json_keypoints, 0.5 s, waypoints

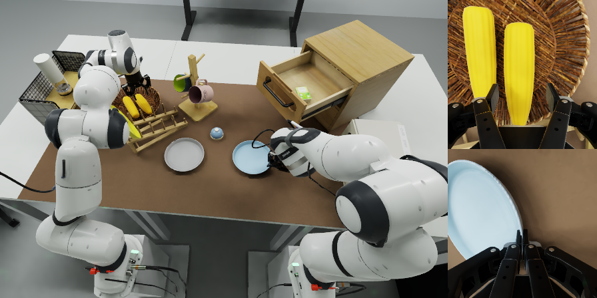R 413 -224 22, 21 43 -88, -40 -78 -48, 4. L 736 438 98, 0 0 -100, 64 -77 0, 63. Camera -143 -47 998, 54 3 -84, 7 -100 0
{"right": {"points": [387.5, -275.2, 127.4, 417.8, -214.7, 27.6, 408.1, -233.7, 16.1]}, "left": {"points": [736.2, 437.8, 218.2, 762.3, 405.8, 98.1, 709.4, 469.6, 98.2]}}

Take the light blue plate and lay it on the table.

{"right": {"points": [387.3, -274.9, 127.4, 416.8, -216.0, 26.6, 408.8, -231.7, 17.1]}, "left": {"points": [734.4, 437.3, 166.0, 760.3, 405.0, 46.0, 707.5, 468.5, 46.0]}}
